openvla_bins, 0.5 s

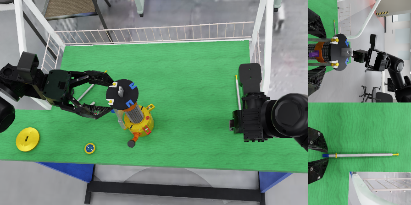R 251 68 845, 16 15 98, 99 -4 -16, 15. L -95 -11 747, 98 17 4, -15 92 -37, 57. Camera 874, -16 -39 -91

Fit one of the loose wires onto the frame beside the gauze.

128 128 128 127 127 127 0 128 128 128 128 128 128 44
